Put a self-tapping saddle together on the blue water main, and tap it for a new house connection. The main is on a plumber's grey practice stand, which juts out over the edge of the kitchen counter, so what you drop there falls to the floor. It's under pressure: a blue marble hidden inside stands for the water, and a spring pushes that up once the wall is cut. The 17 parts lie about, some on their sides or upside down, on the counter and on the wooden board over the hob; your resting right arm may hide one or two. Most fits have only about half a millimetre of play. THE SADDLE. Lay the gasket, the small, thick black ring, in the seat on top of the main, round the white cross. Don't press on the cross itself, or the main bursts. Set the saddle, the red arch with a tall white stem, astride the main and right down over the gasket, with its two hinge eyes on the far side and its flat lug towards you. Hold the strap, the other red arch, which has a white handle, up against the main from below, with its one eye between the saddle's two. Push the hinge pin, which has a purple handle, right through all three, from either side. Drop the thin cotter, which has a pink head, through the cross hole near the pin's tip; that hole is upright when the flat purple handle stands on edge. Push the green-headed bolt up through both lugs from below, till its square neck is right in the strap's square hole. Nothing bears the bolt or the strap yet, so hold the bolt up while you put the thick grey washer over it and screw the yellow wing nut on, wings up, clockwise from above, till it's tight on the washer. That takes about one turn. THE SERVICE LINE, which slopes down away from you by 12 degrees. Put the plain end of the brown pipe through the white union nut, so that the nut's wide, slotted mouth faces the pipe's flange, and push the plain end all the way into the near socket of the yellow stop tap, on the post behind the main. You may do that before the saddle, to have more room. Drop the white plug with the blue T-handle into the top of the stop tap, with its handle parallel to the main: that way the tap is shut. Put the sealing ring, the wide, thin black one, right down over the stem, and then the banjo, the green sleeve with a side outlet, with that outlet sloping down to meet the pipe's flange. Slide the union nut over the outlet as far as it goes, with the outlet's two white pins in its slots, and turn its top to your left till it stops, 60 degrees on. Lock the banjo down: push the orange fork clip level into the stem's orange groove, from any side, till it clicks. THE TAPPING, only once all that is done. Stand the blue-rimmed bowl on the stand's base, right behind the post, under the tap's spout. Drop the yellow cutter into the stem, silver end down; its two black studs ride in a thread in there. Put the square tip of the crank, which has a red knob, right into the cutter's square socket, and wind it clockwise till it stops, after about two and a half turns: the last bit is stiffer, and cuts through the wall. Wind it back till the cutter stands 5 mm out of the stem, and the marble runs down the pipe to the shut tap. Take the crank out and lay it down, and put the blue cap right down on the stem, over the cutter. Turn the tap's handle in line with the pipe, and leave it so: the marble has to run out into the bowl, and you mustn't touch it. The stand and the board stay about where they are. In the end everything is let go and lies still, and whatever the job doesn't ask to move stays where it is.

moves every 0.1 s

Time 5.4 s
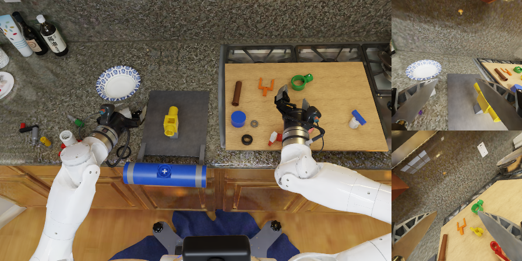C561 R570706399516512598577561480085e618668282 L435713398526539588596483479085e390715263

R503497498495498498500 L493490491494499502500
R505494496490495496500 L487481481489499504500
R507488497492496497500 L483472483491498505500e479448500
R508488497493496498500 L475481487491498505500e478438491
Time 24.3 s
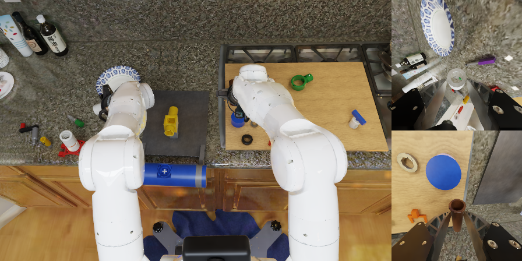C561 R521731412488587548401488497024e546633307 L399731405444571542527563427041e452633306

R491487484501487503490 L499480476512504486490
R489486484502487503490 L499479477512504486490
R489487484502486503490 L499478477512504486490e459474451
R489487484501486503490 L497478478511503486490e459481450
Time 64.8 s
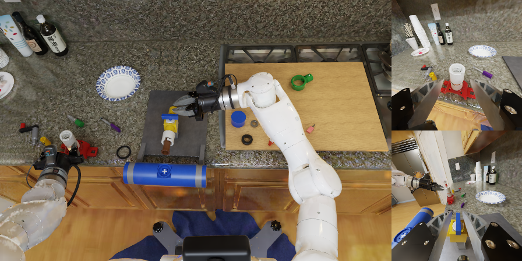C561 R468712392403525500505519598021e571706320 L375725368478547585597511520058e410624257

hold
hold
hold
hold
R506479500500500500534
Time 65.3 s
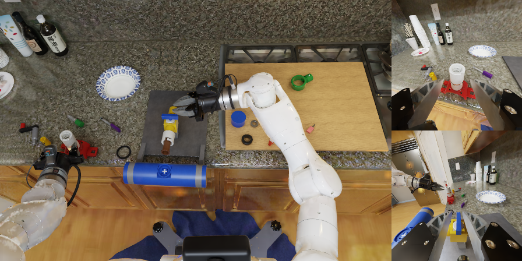C561 R469712391403526500505520598027e572705320 L375725368478547585597511520058e410624257

R511460500500500500534
R513446501502500501522
R513448501502500501505
R514449501
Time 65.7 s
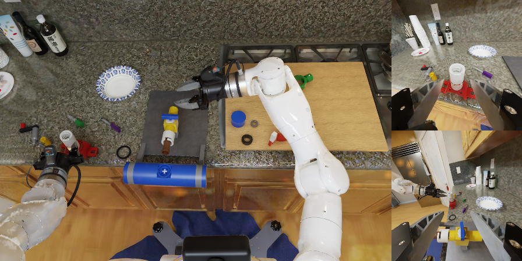C561 R473693391403525499504519598055e574698322 L375725368478547585597511520058e410624257

R514449501
R509469501
R503489501
hold
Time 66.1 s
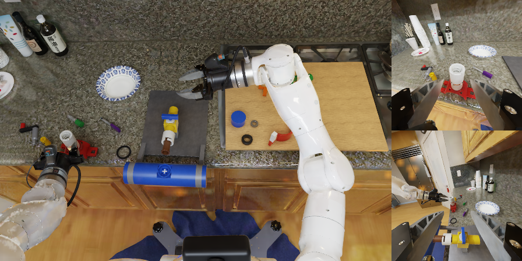C561 R476683391403524500505518598055e575693322 L375725368478547585597511520058e410624257

hold
R503502502499501500500e501500499
R512504506498503501500e506503497
R524509511498505502500e512508494
R538513516497507503500e518512491
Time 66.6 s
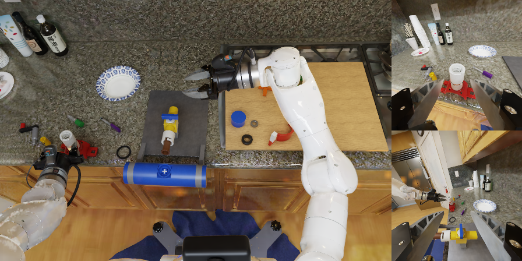C561 R483685394403523504509521597055e579695320 L375725368478547585597511520058e410624257

R551517519496509504500e523515487
R563521519495511505500e529517482
R575526519495513505500e533518476
R587531517495515504500e537518470
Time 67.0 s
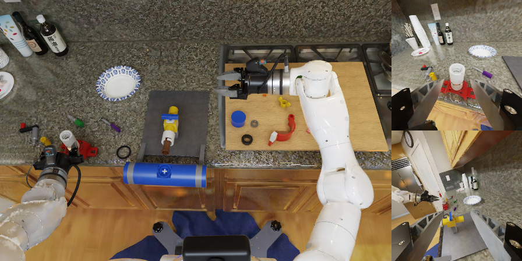C561 R509695402403517518522529593055e590702312 L375725368478547585597511520058e410624257

R596533511495516503500e539516464
R605534504495518502500e541513458
R611533496496519500500e541508452
R615531488496520497500e540501448
